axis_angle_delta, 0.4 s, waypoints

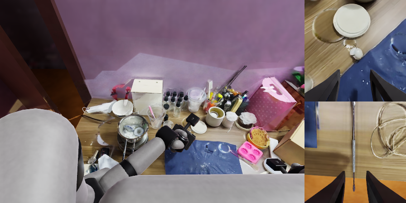R 181 -380 63, -7 0 -100, 2 -100 0, 29. L 444 -106 59, 46 -49 -74, -73 -68 0, 42. Base. Camera 63 59 686, 70 0 -71, -1 -100 -1

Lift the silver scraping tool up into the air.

right position: -0.4 -0.2 -0.1; rotation: -0.13 0.58 -0.80 0.7; gripper: 3.0
left position: -0.3 -0.7 -0.4; rotation: -0.52 -0.33 -0.79 0.6; gripper: 4.3
base: 0.0 0.0 0.0
